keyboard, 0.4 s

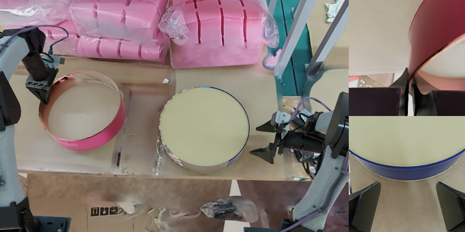R 250 928 398, -90 30 31, 34 4 94, 87. L -470 876 537, -1 100 -10, 98 -1 -22, 4. Camera 987, -2 88 47, 100 3 0

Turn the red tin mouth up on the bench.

L> a1 f2 w1 x4
